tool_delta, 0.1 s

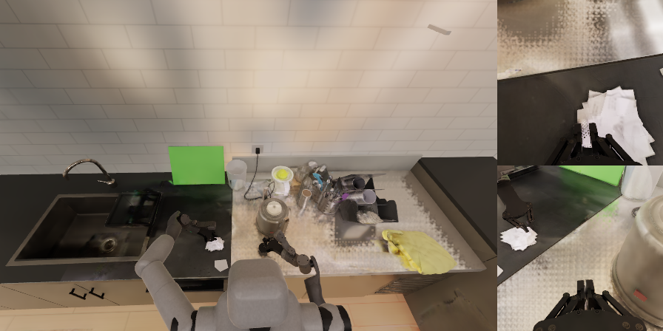R 104 1114 500, -67 38 64, 69 -1 73, 3. L -184 1231 562, 68 73 -4, -7 1 -100, 10. Camera 1247, 1 72 69, 100 -2 0

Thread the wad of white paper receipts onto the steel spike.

R510489524503501500497 L496502503499498499490
